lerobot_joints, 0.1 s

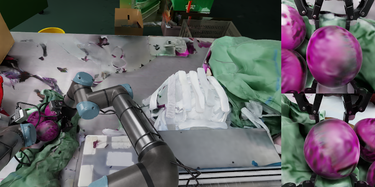R joints 120 -35 51 -103 -59 83, 564 389 64, -31 42 -85, 81 58 0, 52. L joints 111 -71 114 -139 -113 -106, 502 474 67, 23 -33 -92, -81 -59 1, 52. Camera 149 21 902, 64 1 -77, 11 -99 8
{"right_j1.pos": 120.1, "right_j2.pos": -34.8, "right_j3.pos": 51.1, "right_j4.pos": -102.6, "right_j5.pos": -58.7, "right_j6.pos": 83.5, "right_grip.pos": 60, "left_j1.pos": 111.0, "left_j2.pos": -71.3, "left_j3.pos": 114.4, "left_j4.pos": -139.3, "left_j5.pos": -112.9, "left_j6.pos": -106.2, "left_grip.pos": 59}

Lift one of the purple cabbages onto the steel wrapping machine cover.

{"right_j1.pos": 120.2, "right_j2.pos": -37.5, "right_j3.pos": 48.3, "right_j4.pos": -97.2, "right_j5.pos": -58.5, "right_j6.pos": 83.4, "right_grip.pos": 59, "left_j1.pos": 110.5, "left_j2.pos": -76.2, "left_j3.pos": 111.4, "left_j4.pos": -131.9, "left_j5.pos": -113.2, "left_j6.pos": -106.6, "left_grip.pos": 59}
